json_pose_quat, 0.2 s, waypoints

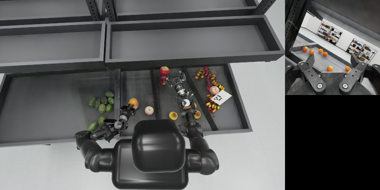R 617 -183 365, 92 37 12, 27 -84 47, 87. L 403 144 173, 80 -26 -54, 31 95 0, 28. Camera 23 24 1333, 38 2 -92, 2 -100 -1
{"right": {"position": [0.617, -0.183, 0.365], "rotation": [0.043, 0.601, 0.281, 0.747], "gripper": 0.087}, "left": {"position": [0.403, 0.144, 0.173], "rotation": [0.473, 0.138, 0.867, -0.076], "gripper": 0.028}}

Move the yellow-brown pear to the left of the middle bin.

{"right": {"position": [0.609, -0.185, 0.358]}, "left": {"position": [0.404, 0.145, 0.180], "rotation": [0.453, 0.135, 0.878, -0.075], "gripper": 0.000}}
